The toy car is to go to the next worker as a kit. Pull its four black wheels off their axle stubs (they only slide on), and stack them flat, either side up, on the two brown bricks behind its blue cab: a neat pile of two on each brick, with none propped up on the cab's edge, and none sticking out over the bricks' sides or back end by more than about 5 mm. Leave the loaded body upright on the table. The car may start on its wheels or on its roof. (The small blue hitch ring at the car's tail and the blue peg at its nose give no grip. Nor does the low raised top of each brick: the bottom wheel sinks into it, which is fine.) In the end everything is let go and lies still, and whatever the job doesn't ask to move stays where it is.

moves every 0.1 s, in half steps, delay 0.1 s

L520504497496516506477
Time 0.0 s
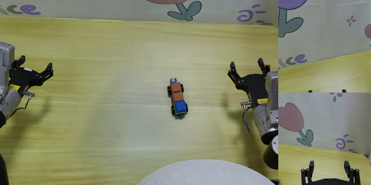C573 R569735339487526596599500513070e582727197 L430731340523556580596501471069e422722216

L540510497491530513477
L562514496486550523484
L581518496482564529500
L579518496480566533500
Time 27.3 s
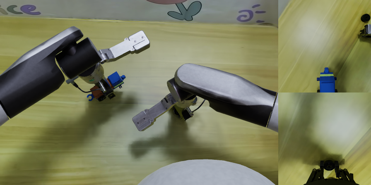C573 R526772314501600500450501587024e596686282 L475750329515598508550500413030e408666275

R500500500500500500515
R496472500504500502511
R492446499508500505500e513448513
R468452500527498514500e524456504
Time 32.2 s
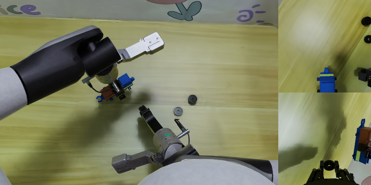C573 R500761311468571563457430557024e599715257 L482754328510599506551500414030e418655284

R567494521456506477500 L587552484489502513500e615518540
R567496521456506477500 L547548493495502510500
R565498523454506477500e500410580 L518546495
R565500521454506477500e500378592 L498538496e524498506
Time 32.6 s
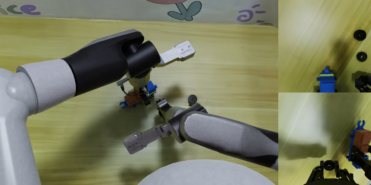C573 R515763311485595526450470581024e599704268 L499764326502600499550498413030e439660292

R576494535460506473500 L500524496e526484506
R552512532475502482500 L496508502
R524532524491500491500
R508536501494500496500e489482513 Le516480503
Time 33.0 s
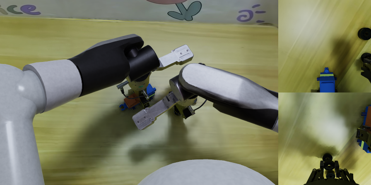C573 R526766315499600502450498587024e598687281 L498769325501600499550498413030e443659293

R502526496e493474514 Le520476503
R506506506
R504502502
hold
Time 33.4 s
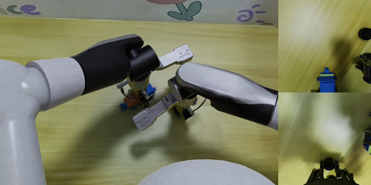C573 R526770314500600500450500587024e596685283 L498769326501600499550498413030e445656293

hold
R502500500500500500518 L502500498498500500517
R502498500500500500518 L502500498498500500517
R502502500500500500513 L498500502500500502512
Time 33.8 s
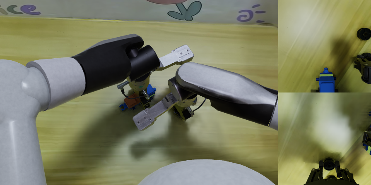C573 R526770314500600500450500587034e596685283 L499769325502600498550497413039e445656293

R500508500e497474512
R500510500e495468514
R505506508
R502504504 Le506492500
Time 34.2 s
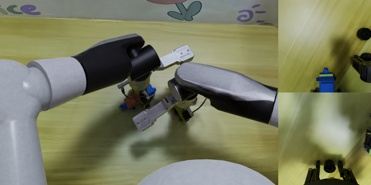C573 R526772314500600499451500587041e595682284 L499769325501600498550497413046e445656293

Le506492500
hold
hold
hold
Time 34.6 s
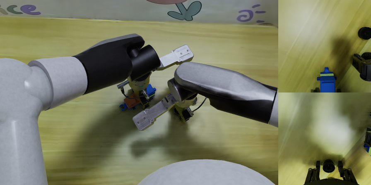C573 R526772315500600500451500587041e595681284 L498769325501600498550498413046e446655293

R502500498500500500477 L502470500
R502500500500500500477 L500440500
R500500500500500500485 L455428517509496491500
R500500500500500500494e497478508 L410434526515490483500
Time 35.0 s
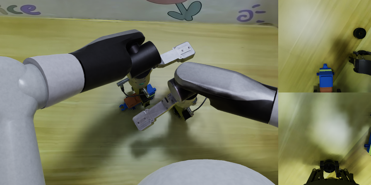C573 R526772314500600500450500587025e595681285 L497762325502600498550498413046e442651291

R500478500500500500494e501460512 L371450533517486481500
R504452502502500498494 L366464531515486481500
R478430525502498500504 L362470528515484481500
R455424541 L364470528518484479500e369526401
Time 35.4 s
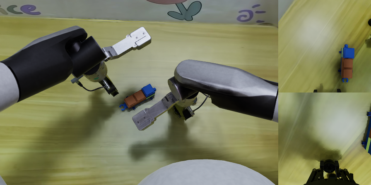C573 R526766314500600499451501587025e593675287 L473752332515598511556500417046e416644280

R425450565e420456532 L364470526516484479500e379540393
R410480576504496500500e390468530 L366474525514482477500
R429494565504496498500 L368472529516482477500
R447496540 L364472530518482479500
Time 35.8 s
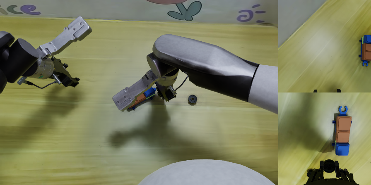C573 R512759327500600500449500586025e580669291 L447746338529593524564500423046e396648261

R475500518 L390478524513486485500e461532433
R490500503e482482503 L417484516509490491500e475530454
Re494480502 L459494507504494494500
R504494506 L484502501
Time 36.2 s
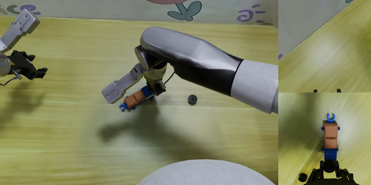C573 R507759330500600499449500586025e572668292 L427741342535587534570500428046e388652249

R500498502
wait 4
R477500488
R456500477
R444500470
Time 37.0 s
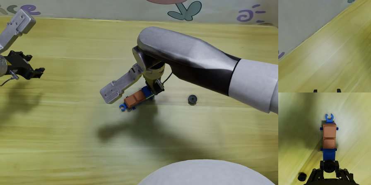C573 R505758329500600500449500586025e570667292 L426742342535587535570500429046e388653249

R444500470500502500500
R465510482
R487520491e484500499
R500528498e492502499
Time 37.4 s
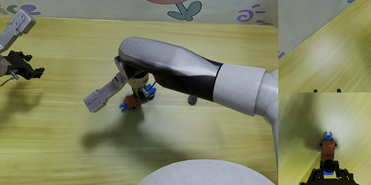C573 R496760324500600500450500587025e563668292 L426742342535587535570500429046e388653249

R502528502
R504520502
R510514503
R508506505
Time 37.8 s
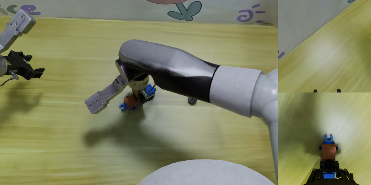C573 R496764325500600500450500586025e562669292 L426742342535587535570500429046e388653249

R506504502
hold
hold
R502500500500500500519
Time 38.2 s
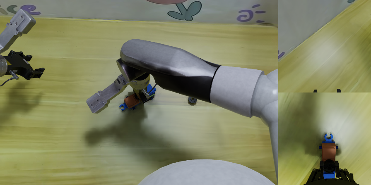C573 R497765325500600500450500587025e563669292 L426742342535587535570500429046e388653249

R502500500500500500519
R500474500500500500513
R500450498
R542454501
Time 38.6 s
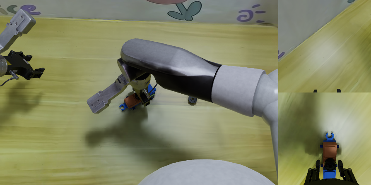C573 R497762325501600500450500586042e565668292 L426742342535587535570500429046e388653249

R584474500
R620496500
R631508497
R633514495
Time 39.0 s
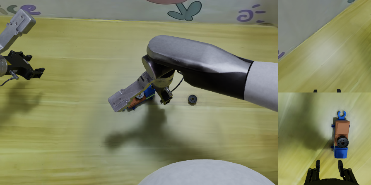C573 R515758324500600500449500586042e580663292 L426742342535587535570500429046e388653249

R631514495e600480469
R590522496e564488476
R552530500
R518520497
